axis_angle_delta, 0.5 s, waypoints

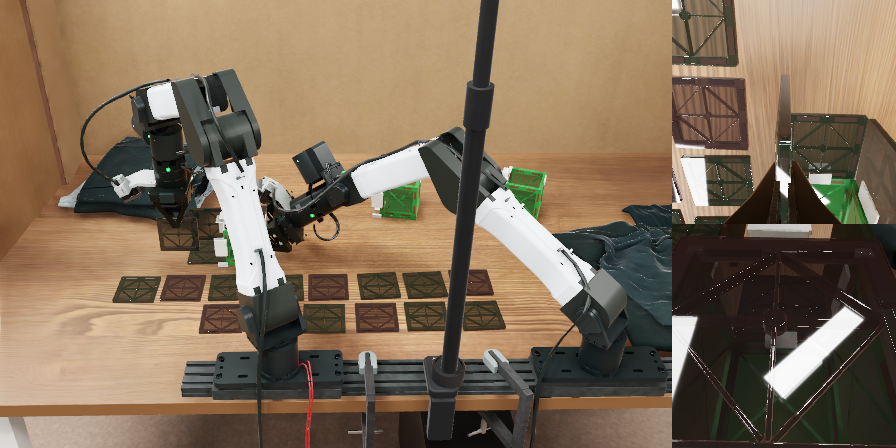R 357 311 45, 0 85 -53, 100 1 2, 77. L 320 456 102, 0 2 -100, 100 1 0, 6. Camera -862 171 862, 84 -1 -54, -1 -100 0

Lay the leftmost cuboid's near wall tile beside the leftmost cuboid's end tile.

right position: 0.1 -0.1 0.0; rotation: 0.14 0.74 -0.66 0.8; gripper: 6.8
left position: -7.1 11.3 -1.6; rotation: -0.02 -1.00 0.03 33.5; gripper: 0.0
